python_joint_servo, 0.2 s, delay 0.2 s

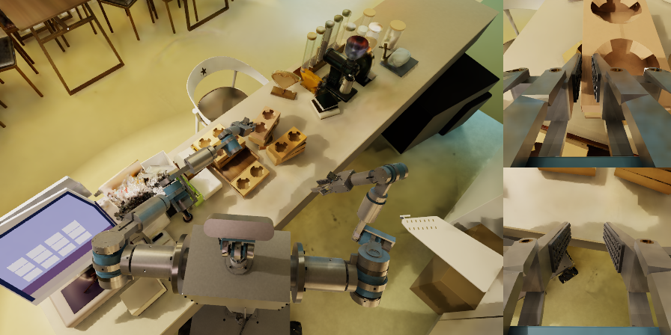R joints 137 -69 -77 -105 53 136 -35, 418 -299 229, 27 42 -87, 83 -55 -1, 38. L joints -142 -108 142 -34 -8 38 -30, 807 5 128, 68 -32 -66, -43 -90 -1, 11. Camera -162 -34 1406, 48 2 -87, 7 -100 2
right.servo_j([2.387, -1.202, -1.342, -1.827, 0.927, 2.374, -0.618])
right.gripper.move(0.038)
left.servo_j([-2.474, -1.888, 2.478, -0.599, -0.135, 0.657, -0.525])
left.gripper.move(0.011)

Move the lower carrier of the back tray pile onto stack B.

right.gripper.move(0.040)
left.servo_j([-2.457, -1.897, 2.481, -0.561, -0.106, 0.602, -0.547])
left.gripper.move(0.008)
